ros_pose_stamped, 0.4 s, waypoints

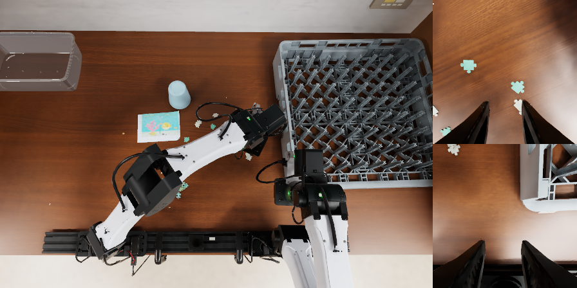R 144 -248 119, 21 1 -98, -2 -100 -1, 37. L 305 -150 57, 22 -10 -97, -45 -89 -1, 33. Camera 32 -45 885, 30 -1 -95, 0 -100 1
right_pose: {position: {x: 0.1439, y: -0.2483, z: 0.1189}, orientation: {x: -0.994, y: 0.012, z: -0.104, w: 0.005}}
right_gripper: {position: 0.0371}
left_pose: {position: {x: 0.3045, y: -0.1504, z: 0.0566}, orientation: {x: 0.966, y: -0.231, z: 0.118, w: 0.022}}
left_gripper: {position: 0.0333}

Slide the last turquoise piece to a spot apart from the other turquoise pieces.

right_pose: {position: {x: 0.1391, y: -0.2505, z: 0.1282}, orientation: {x: -0.998, y: 0.007, z: -0.070, w: -0.003}}
right_gripper: {position: 0.0364}
left_pose: {position: {x: 0.3041, y: -0.1705, z: 0.0485}, orientation: {x: 0.977, y: -0.193, z: 0.086, w: 0.015}}
left_gripper: {position: 0.0336}
